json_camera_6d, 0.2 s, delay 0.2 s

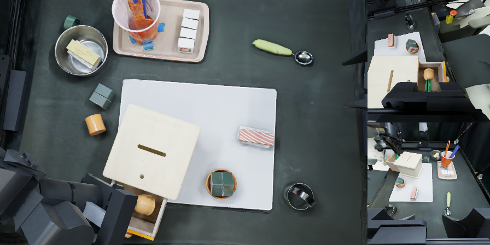R 292 -68 538, -75 4 66, 6 -99 13, 74. L -129 143 580, 57 27 78, -32 94 -10, 11. Camera 705, -1 -13 -99
{"right": {"position": [0.292, -0.068, 0.538], "rotation": [-0.654, -0.141, -0.743, 0.065, -0.989, 0.130], "gripper": 0.074}, "left": {"position": [-0.129, 0.143, 0.580], "rotation": [0.759, 0.193, -0.622, -0.317, 0.944, -0.095], "gripper": 0.011}}

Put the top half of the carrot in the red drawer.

{"right": {"position": [0.292, -0.068, 0.538], "rotation": [-0.654, -0.141, -0.743, 0.064, -0.989, 0.131], "gripper": 0.074}, "left": {"position": [-0.124, 0.149, 0.596], "rotation": [0.763, 0.194, -0.616, -0.327, 0.939, -0.109], "gripper": 0.000}}
